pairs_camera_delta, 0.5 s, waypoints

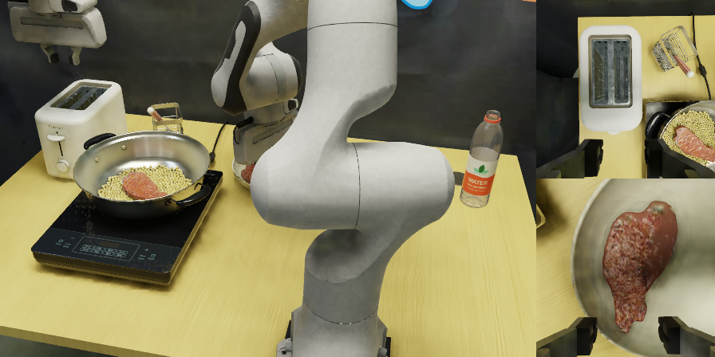R 11 -30 1291, 16 93 34, 63 -36 69, 50. L -437 -257 1218, 0 84 55, 97 13 -20, 35. Camera 745, 0 -84 -55

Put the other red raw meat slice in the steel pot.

R: position x=+0 y=+36 z=+25 rotation rx=+0.0 ry=+0.1 rz=-0.1 grip=+2 | L: position x=+0 y=+0 z=+0 grip=+1
